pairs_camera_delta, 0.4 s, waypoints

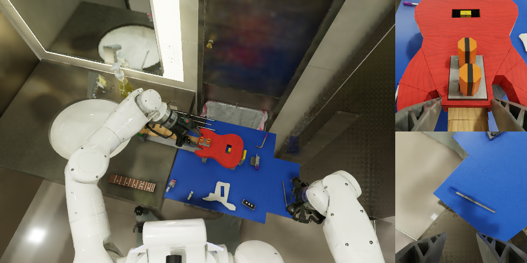R 353 240 870, 10 33 94, -50 -80 33, 26. L 0 39 1087, 65 50 57, -27 86 -44, 46. Camera 1083, 1 -44 -90

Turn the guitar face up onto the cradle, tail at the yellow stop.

R: position x=+0 y=+0 z=+0 rotation rx=-0.1 ry=+0.0 rz=+0.0 grip=+1 | L: position x=+4 y=-10 z=-19 rotation rx=+0.3 ry=+0.9 rz=-0.3 grip=-46
